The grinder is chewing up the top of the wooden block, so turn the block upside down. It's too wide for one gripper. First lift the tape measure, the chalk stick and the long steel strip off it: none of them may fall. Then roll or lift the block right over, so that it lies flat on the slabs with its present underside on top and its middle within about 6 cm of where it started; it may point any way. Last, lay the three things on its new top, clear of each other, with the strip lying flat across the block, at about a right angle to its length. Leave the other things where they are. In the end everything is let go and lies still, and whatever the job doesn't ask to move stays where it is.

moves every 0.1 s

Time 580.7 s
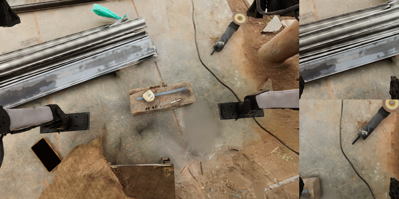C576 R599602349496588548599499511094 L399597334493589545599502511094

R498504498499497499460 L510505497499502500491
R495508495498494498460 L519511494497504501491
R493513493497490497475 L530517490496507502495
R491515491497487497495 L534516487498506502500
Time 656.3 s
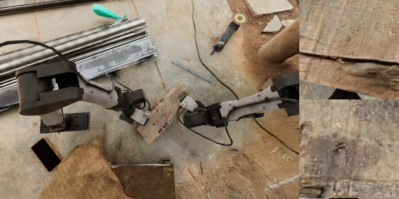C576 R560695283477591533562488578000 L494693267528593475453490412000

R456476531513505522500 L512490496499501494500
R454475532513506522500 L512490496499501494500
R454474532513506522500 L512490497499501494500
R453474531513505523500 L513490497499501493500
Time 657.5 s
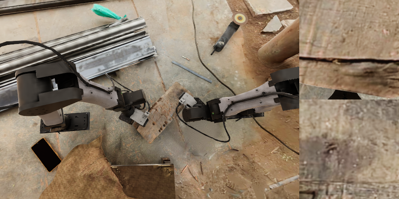C576 R559695287476592532560488579000 L494693266527593474453489413000

R450471527513506524500 L515490499500500492500
R450471527513506524500 L515490500500500492500
R450471527513506524500 L515490500500500492500
R450471527513506525500 L515490500500500492500
R450471527513506525500 L515490499500500492500
R450471527513506524500 L515490499500500492500
R459473521512505523500 L508488503500500494500
R469475515512504522500 L501486507500500496500
R481478507511503521500 L495481509500500497500
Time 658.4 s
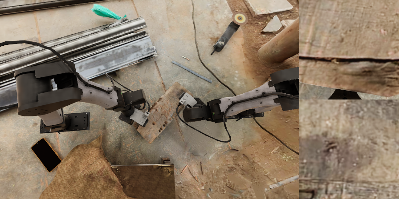C576 R559695287473591533560489579000 L493692266526593473452489413000

R493480499510502518500 L489476513
R504483492508502514500 L484475516501499499500
R505488493505502510500 L483484515
R505493490506502511500 L482481511501499503500
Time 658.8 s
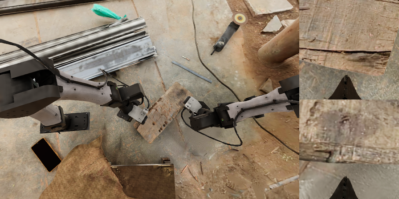C576 R561693283465586537559490580000 L494684268531591472450490414000

R503495487509501514500 L484474508501499503500
R500495488508501513500 L487476509
R489494492510502518500 L504473515501498497500
R479492494511504523500 L515474520500498493500
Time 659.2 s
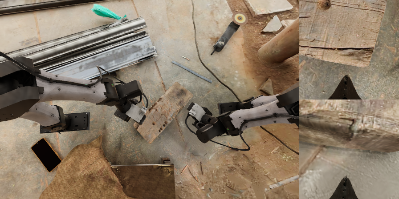C576 R562694277456580541556489582000 L493676268533590470449489415000

R473491490513502527500 L527482525499499490500
R469488487513501529500 L534488527499499487500
R469485491509502526500 L525497522499499491500
R466482487508502528500 L527505522499500491500
